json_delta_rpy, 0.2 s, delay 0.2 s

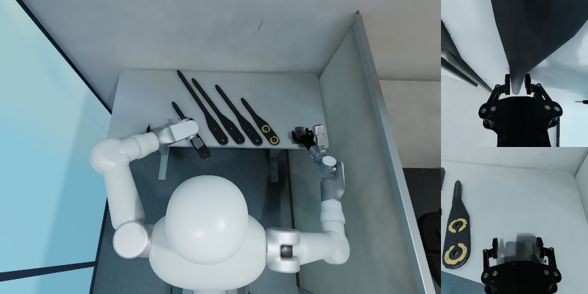R 572 -436 53, 87 26 -42, 29 -96 0, 70. L 600 172 30, 55 14 -83, -56 79 -24, 25. Camera -4 -19 1202, 38 0 -93, 5 -100 2

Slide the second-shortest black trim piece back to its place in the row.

{"right": {"position": {"x": -0.1, "y": -0.3, "z": -0.2}}, "left": {"position": {"x": 35.8, "y": 2.7, "z": -0.1}, "grip": 0.15}}
